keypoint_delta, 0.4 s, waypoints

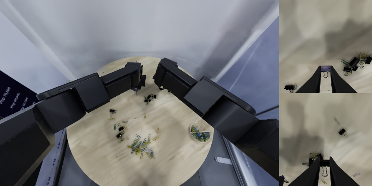R 117 579 357, -1 100 1, 85 1 -53, 17. L -26 589 354, 1 100 2, 100 -1 -10, 17. Base. Camera 645, -1 87 49, 100 1 0

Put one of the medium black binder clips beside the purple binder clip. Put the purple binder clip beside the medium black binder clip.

R513500495507500496496500507 L500527545482501500510500496 B500500500
